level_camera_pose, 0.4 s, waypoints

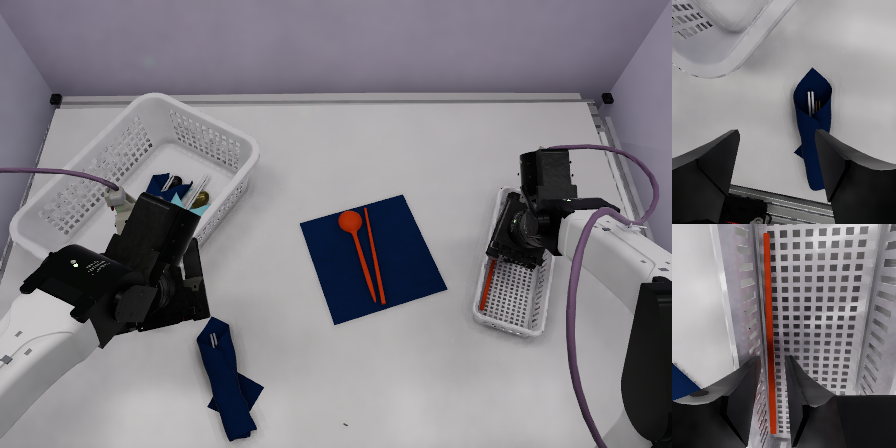R 283 778 396, 4 90 44, 92 13 -36, 20. L -224 672 254, -16 88 44, 96 5 26, 66. Camera 813, 1 87 50, 100 -1 0
R571695349504590544592513464020 L444668314484588544596505526066

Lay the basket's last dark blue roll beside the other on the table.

R570697348504591542593512465020 L431666348506589546599501485067
